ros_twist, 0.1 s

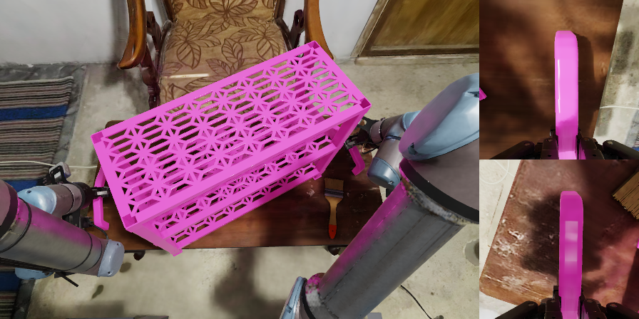R 592 -411 87, 38 19 -91, -46 89 0, 19. L 425 396 88, 42 3 -91, -6 100 0, 19. Camera 135 -35 943, 42 -1 -91, -2 -100 0

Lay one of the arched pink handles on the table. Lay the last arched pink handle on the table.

right_twist: {linear: {x: 0.000, y: 0.000, z: 0.000}, angular: {x: 0.00, y: 0.00, z: 0.00}}
right_gripper: {position: 0.000}
left_twist: {linear: {x: 0.000, y: 0.000, z: 0.000}, angular: {x: 0.00, y: 0.00, z: 0.00}}
left_gripper: {position: 0.000}
